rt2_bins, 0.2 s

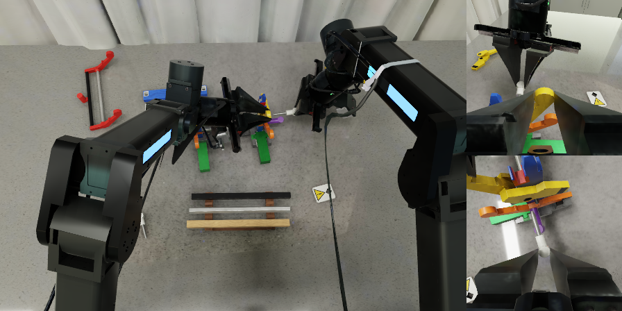R 516 -148 99, 8 35 -93, 97 -24 -1, 14. L 473 -62 165, 4 -94 -34, -100 -6 5, 20. Camera 148 36 761, 37 -4 -93, -9 -100 0

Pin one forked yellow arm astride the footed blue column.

0 128 129 128 128 128 128 255 131 128 124 128 128 128 255
